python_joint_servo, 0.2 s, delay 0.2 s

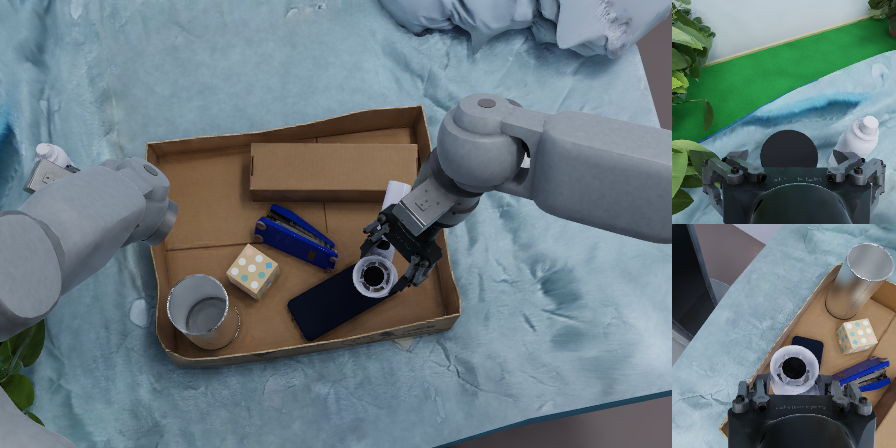R joints 31 44 -82 103 31 -12 -61, 390 -85 185, -15 39 -91, 86 50 8, 55. L joints 129 79 -40 -91 148 -30 -37, 578 363 158, 33 56 -76, 86 -51 0, 101. Camera 99 35 1261, 33 -7 -94, -21 -98 0
right.servo_j([0.540, 0.774, -1.423, 1.791, 0.541, -0.208, -1.061])
right.gripper.move(0.055)
left.servo_j([2.244, 1.379, -0.698, -1.591, 2.588, -0.518, -0.640])
left.gripper.move(0.101)

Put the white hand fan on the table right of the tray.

right.servo_j([0.469, 0.468, -1.410, 1.704, 0.581, 0.080, -1.174])
right.gripper.move(0.014)
left.gripper.move(0.102)
